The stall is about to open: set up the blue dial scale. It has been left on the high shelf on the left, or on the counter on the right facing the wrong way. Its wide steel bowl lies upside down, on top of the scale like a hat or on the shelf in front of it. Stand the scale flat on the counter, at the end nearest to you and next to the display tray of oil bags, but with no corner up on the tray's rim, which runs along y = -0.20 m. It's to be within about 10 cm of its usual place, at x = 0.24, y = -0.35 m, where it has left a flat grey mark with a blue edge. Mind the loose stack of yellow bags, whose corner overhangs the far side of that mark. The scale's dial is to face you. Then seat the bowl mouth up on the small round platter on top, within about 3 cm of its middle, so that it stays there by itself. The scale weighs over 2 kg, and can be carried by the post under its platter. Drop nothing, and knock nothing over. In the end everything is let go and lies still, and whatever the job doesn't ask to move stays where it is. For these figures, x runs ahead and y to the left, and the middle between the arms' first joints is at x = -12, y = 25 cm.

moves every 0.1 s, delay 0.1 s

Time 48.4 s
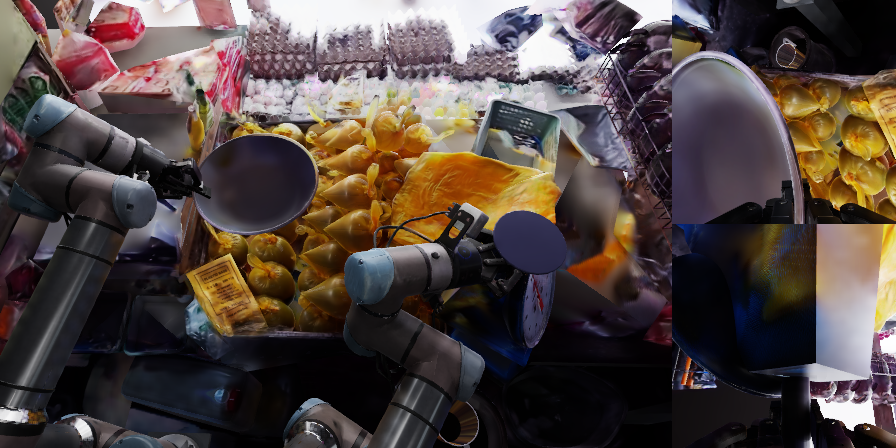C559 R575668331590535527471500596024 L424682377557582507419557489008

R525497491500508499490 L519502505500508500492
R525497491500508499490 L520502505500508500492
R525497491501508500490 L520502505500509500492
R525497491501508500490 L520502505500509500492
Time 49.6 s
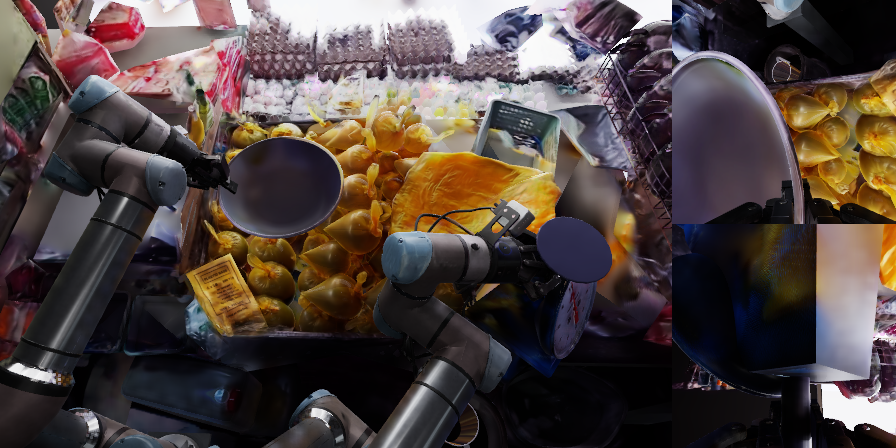C559 R592668327593535511488500599024 L437684382557582495418557505008

R516499494500505500490 L514501503500505500492
R515499494500505500490 L513501503499505500492
R515499494500505499490 L512501502499505500492
R513499494501505499490 L511501502499504500492
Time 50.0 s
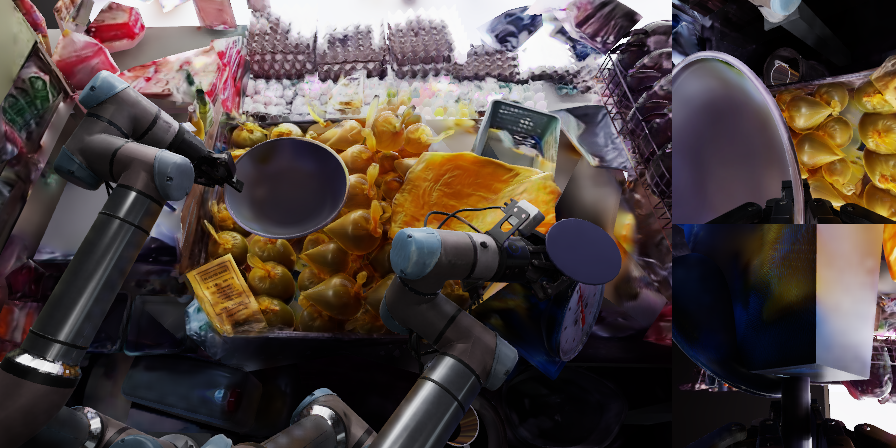C559 R595668326593535508491501600024 L440684383557582493418557509008

R512499495501504499490 L510501502500504500492
R511499495501504499490 L510501502500504500492
R510498495500503499490 L509501502500503500492
R509498495500503499490 L508501502500503500492
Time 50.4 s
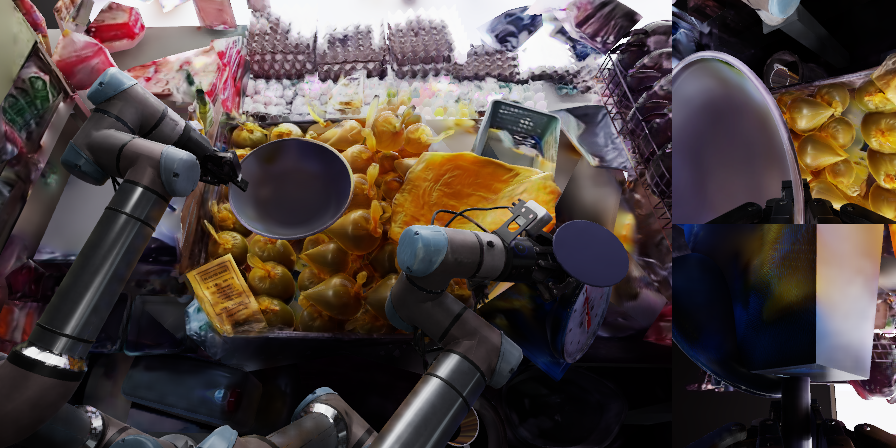C559 R598669325594535506494500600024 L442685383556582491419557511008

R509498496 L507501501
R508498496500503500490 L506500501499502500492
R507498496 L506500501
R506498496 L505500501499502500492
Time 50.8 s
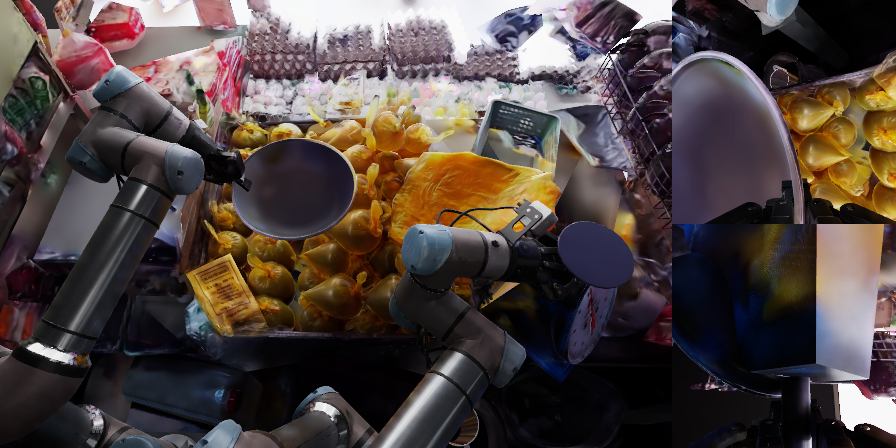C559 R600669325594534504495500600024 L443685384556582490419557513008

R506498496 L505500501
R505498497500502500490 L505500501500502499492
R505498497 L505500500
R505499497 L505500500
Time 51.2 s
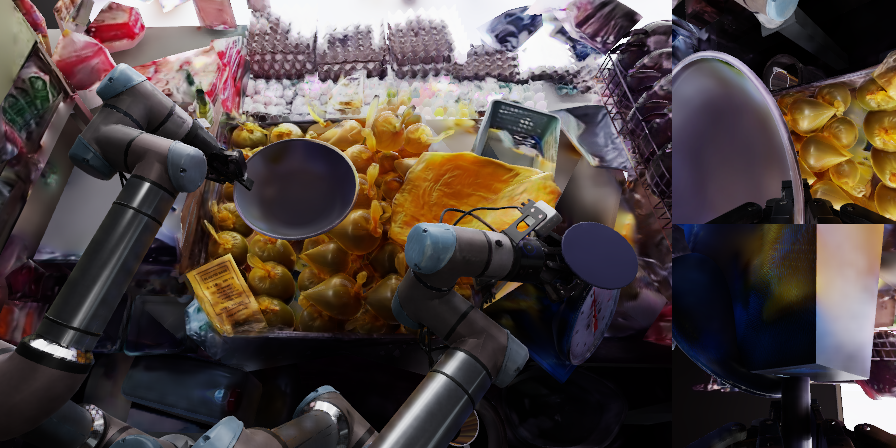C559 R601669324594535503496500600024 L444685384556582489419557514008

R505499497500502499490 L505500500500502500492
R505499497 L504500501
R505498497500503499490 L504500501
R505498497 L504500501
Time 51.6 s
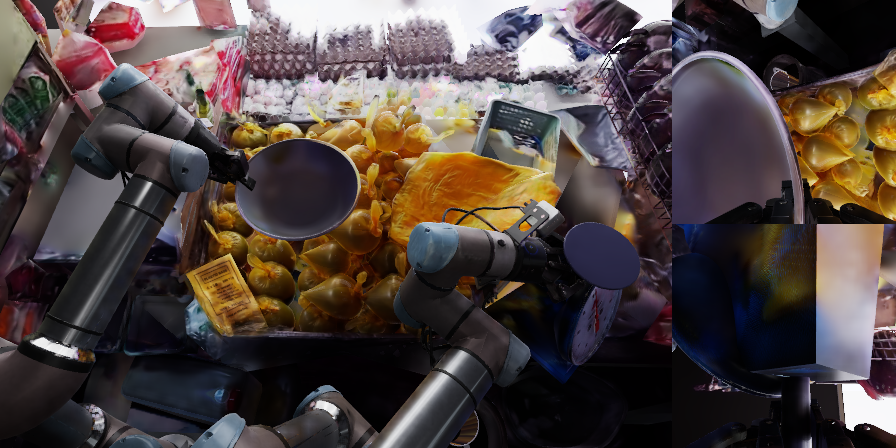C559 R602669324594535503497500600024 L445685384556582488419557515008

R505498497 L504500501499502500492
R505498497 L504500501
R504498497 L503500500
R503498497 L503500500
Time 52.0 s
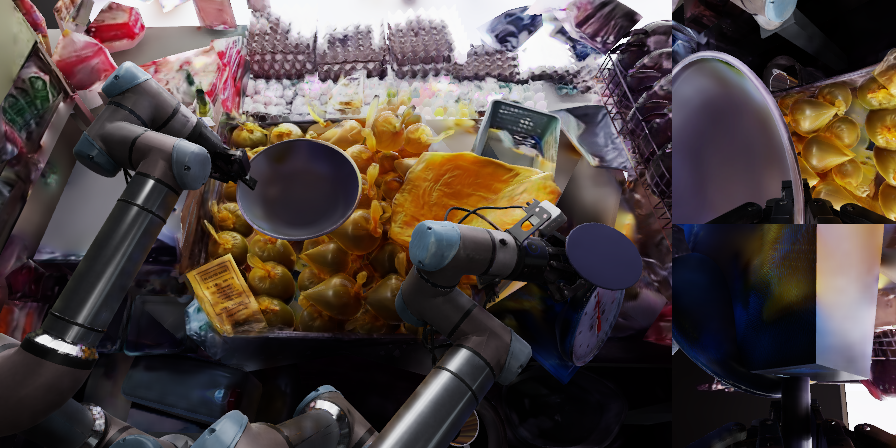C559 R603669324594535501499500600024 L446685385555582487419557516008

R502497498
R501497498
R501497498
R501498498
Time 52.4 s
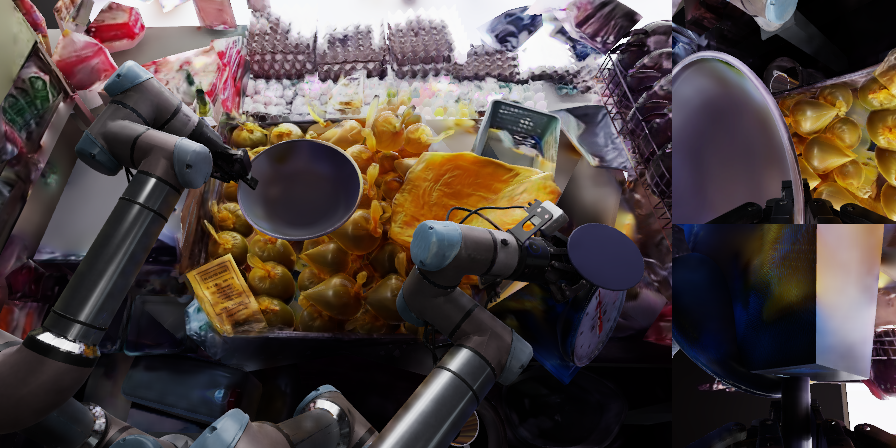C559 R604669324594534501499500600024 L447685385556582486420557517008

hold
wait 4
R504505500500501500490
R508509499500502500490
R512513498
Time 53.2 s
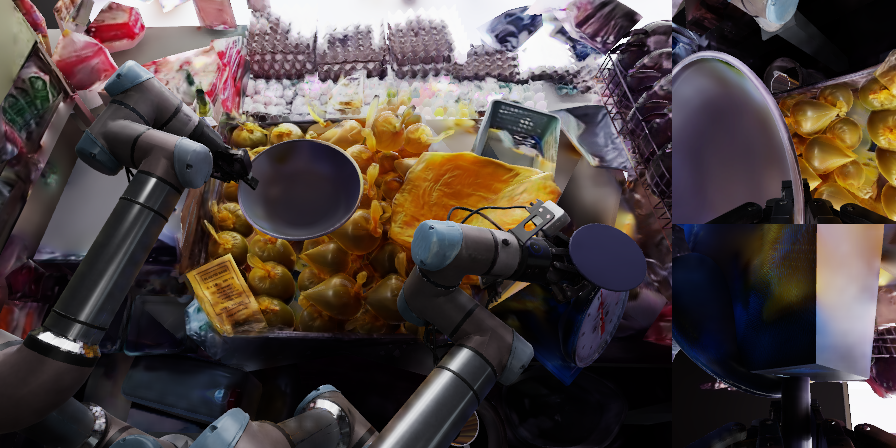C559 R604669323594534500500500600024 L447685385556582486420557516008

R515516497500504501490
R516518496500504501490
R517519496500504501490
R517519496500504500490
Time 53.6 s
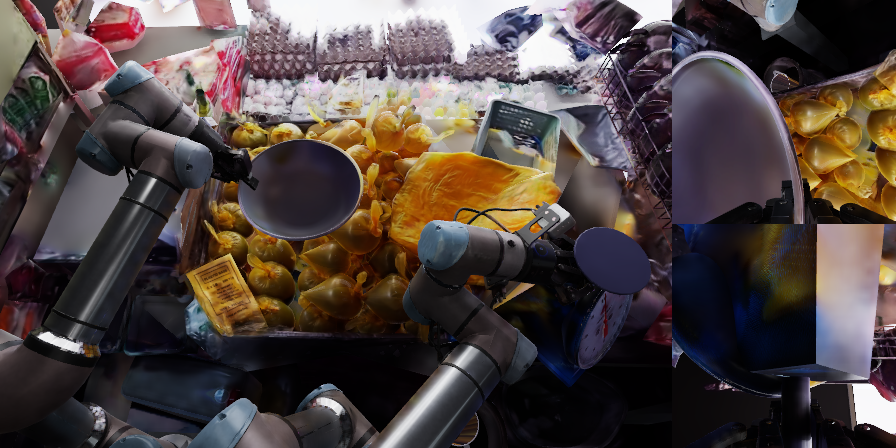C559 R608672323594534497503500600024 L447685385556582486420557516008

R516518496500504500490
R513520497
R511521498
R509523498
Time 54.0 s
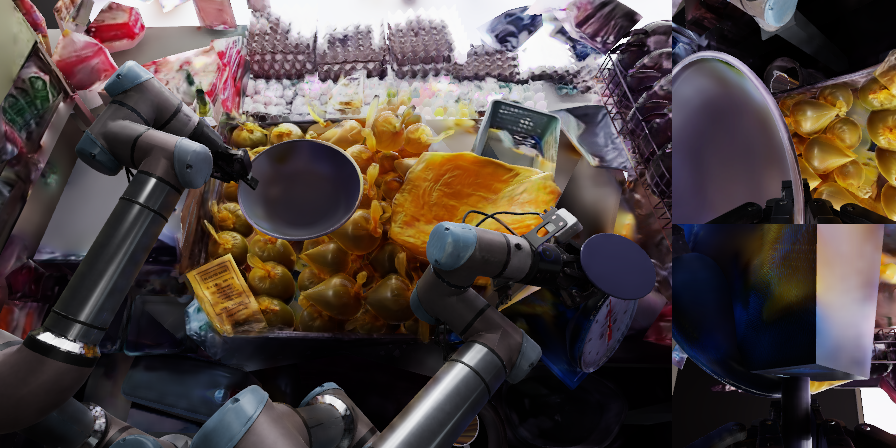C559 R611676322594534495506500600024 L447685385556582486420557517008

R508525499
R507526499
R507526500
R506526500
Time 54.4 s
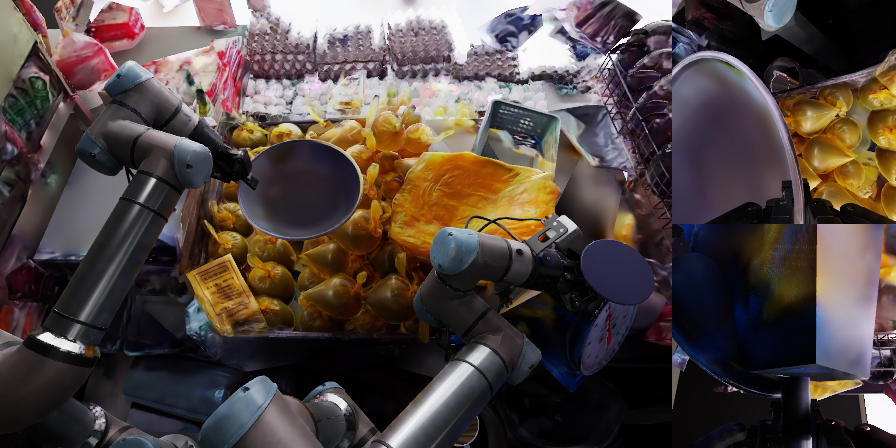C559 R613681322594534494506500600024 L447685385556582486420557517008

R506525500
R506525500
R506525500
R505526500
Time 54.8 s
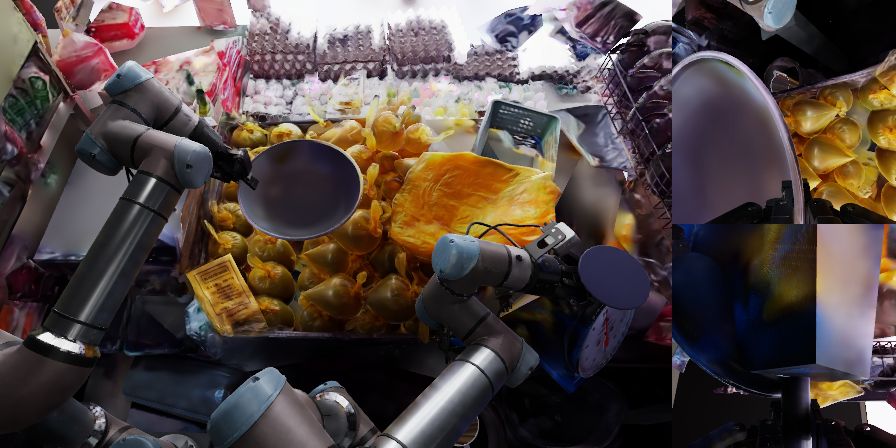C559 R615686322594534494506500600024 L447685385556582486420557517008

R505526500
R505527500
R505527500
R505527500
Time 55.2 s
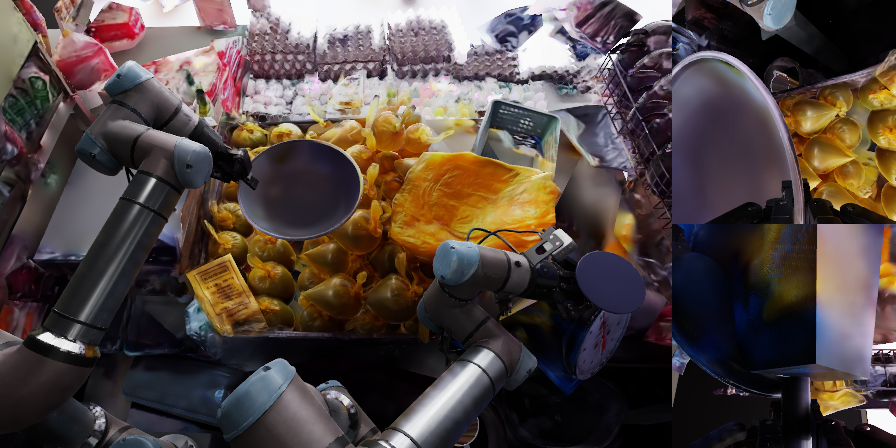C559 R616692322594534494506500600024 L447685385556582486420557517008

R505526500
R504525501
R503525502
R502526503
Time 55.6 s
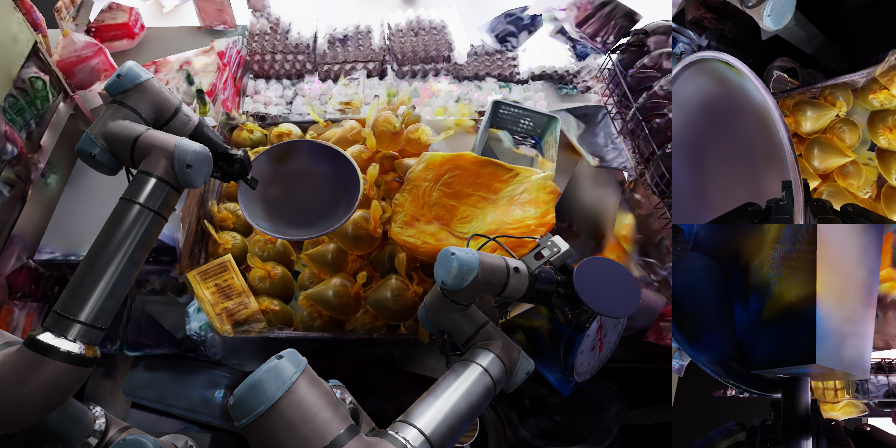C559 R618698322594534494506500600024 L447685385556582486420557517008

R501526504
R501526504
R500526505
R500526505
